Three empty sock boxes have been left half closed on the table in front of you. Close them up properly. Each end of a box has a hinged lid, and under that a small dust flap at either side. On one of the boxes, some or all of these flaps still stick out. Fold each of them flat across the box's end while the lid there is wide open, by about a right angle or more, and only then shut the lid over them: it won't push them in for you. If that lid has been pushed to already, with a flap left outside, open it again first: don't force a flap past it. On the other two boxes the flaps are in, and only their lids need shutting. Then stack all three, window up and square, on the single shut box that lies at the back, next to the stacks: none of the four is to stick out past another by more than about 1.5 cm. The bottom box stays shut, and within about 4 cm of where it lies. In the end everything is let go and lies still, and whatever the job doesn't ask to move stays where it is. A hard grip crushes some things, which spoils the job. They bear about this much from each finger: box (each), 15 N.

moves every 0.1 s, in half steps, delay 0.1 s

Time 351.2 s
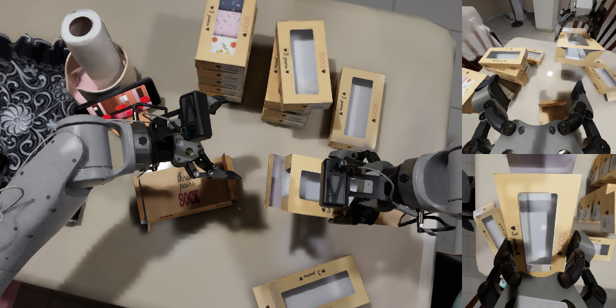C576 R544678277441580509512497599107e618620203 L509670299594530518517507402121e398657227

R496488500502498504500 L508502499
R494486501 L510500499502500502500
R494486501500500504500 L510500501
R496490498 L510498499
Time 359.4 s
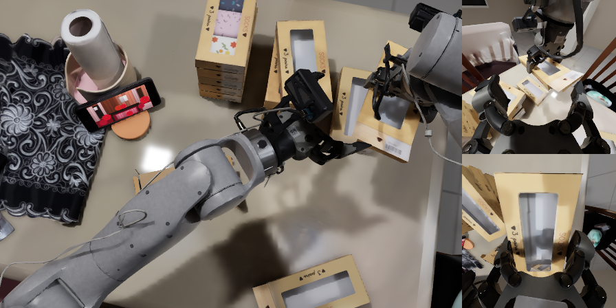C576 R576671319510597522589501455107e600607232 L552654308587512549549495413121e434665231

R507500507498512498500 L511498509500498500500
R507498507496512498500e485480514 L511498507
R509498509496512498500e483476514 L511500507
R509496509498508498500 L507500505
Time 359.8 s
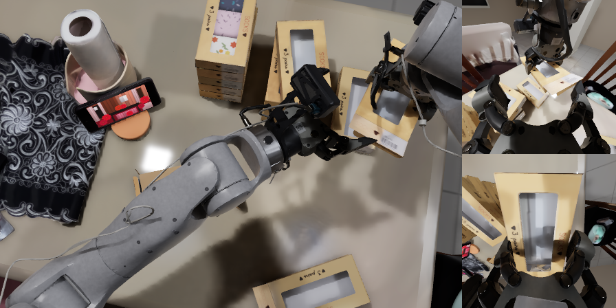C576 R577671321512597519585499448107e597606235 L554654309586512549550495414121e436665232

R504498504 L502498504
hold
hold
hold
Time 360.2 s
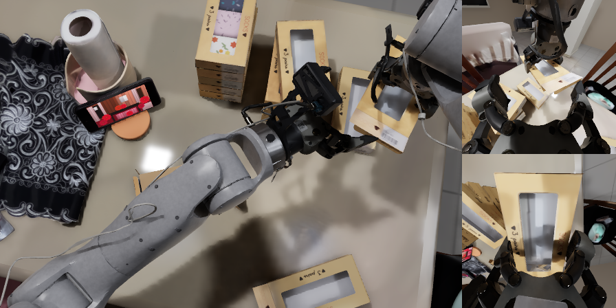C576 R577670321513598518585499447107e596604236 L554654310586512549550495414121e437664233

L499498506498502500500
L497498510496504504500
L509502531
L525506548
L517522528
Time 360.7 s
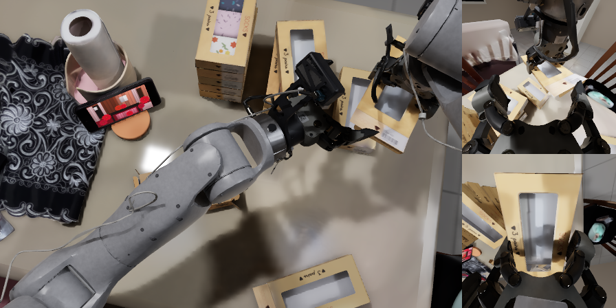C576 R577670321513598518585499447107e596604236 L557655315587514548549495413121e438663236

L500532502
L493540491
L493538493
L498534500
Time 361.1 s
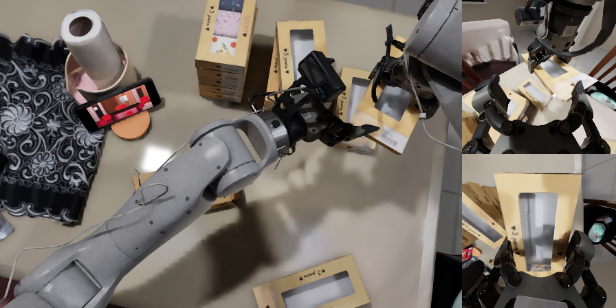C576 R577670321513598518584499447107e596604236 L557660315587513548549494413121e440663236

L501532506
L500522504
L505512506
L509506507
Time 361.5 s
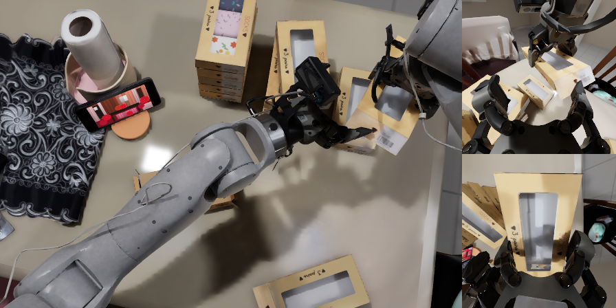C576 R577670321513598518584499447107e596604236 L557665316587514548549494413121e440663236

L507508509
L507506509
L505504506
L507502505
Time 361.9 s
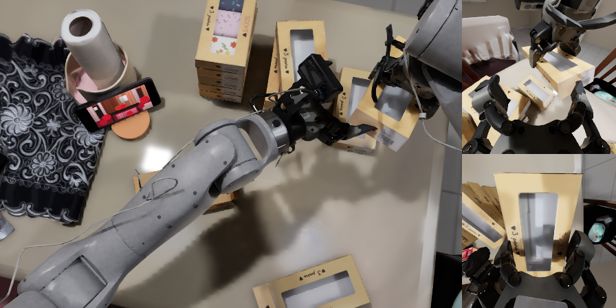C576 R577670321513598518584499447107e596604236 L558666318587514548549494413121e441662238

L507502507
L505500506
hold
hold
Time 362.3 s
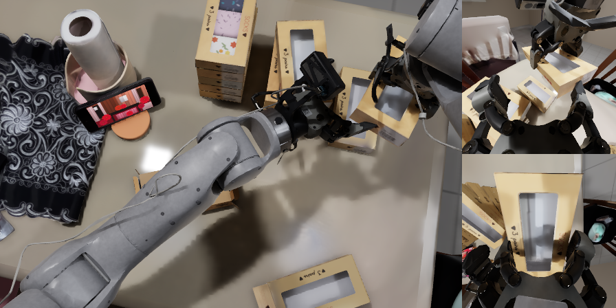C576 R577670321513598518584499446107e596604236 L559666319587514548549494413121e441662238

hold
R505502508 L485496475
R509506513 L469492451
R512506517 L457496438
R508514515502496498500 L452506441499502506500
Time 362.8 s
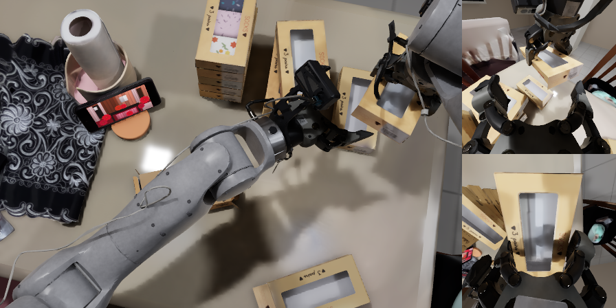C576 R579671324512598518585499447107e595605236 L554664312587513548549495413121e436664234

R504520516504490498500 L448510445497502510500
R503518510504490498500 L458510462497502508500
R503522508506488497500e506502495 L453520473494504517500
R499530508508480497500e509506493 L440534480491508527500
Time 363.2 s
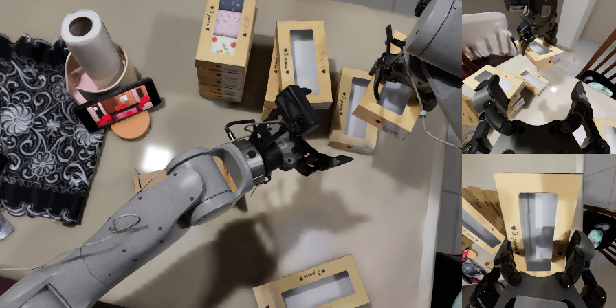C576 R579675326512597523588500453107e594606237 L545666303586523545547496412121e427666229

R500524502504484496500 L453522489494506519500
R498528502504486496500 L453522491494504521500
R495534507508480495500 L444532482491508529500
R496530500506484497500 L455522491494506521500e478496498
